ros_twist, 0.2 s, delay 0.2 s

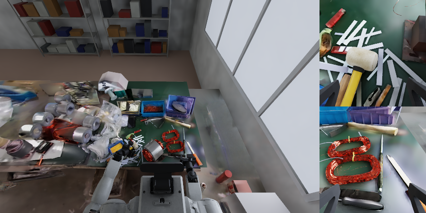R 453 -233 140, 94 2 -34, 2 -100 -2, 89. L 527 269 109, 63 -36 -69, -56 -83 -8, 89. Camera -41 15 1332, 67 0 -74, 0 -100 1

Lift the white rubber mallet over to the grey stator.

right_twist: {linear: {x: 0.000, y: 0.000, z: 0.000}, angular: {x: 0.00, y: 0.00, z: 0.00}}
right_gripper: {position: 0.089}
left_twist: {linear: {x: 0.025, y: -0.006, z: -0.046}, angular: {x: 0.07, y: 0.17, z: -0.21}}
left_gripper: {position: 0.089}
